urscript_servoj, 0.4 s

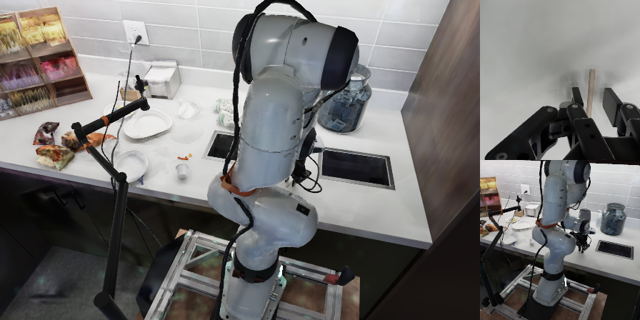R joints -12 6 6 -160 0 166 17, 378 -37 16, 0 1 -100, 40 92 1, 28. Camera -397 -75 877, 68 21 -71, 29 -96 0
servoj([-0.2162, 0.1006, 0.1129, -2.7845, 0.0024, 2.8974, 0.3036])
rq_move(173)

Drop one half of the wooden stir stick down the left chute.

servoj([-0.2081, 0.1370, 0.0964, -2.7604, -0.0355, 2.9033, 0.3232])
rq_move(174)
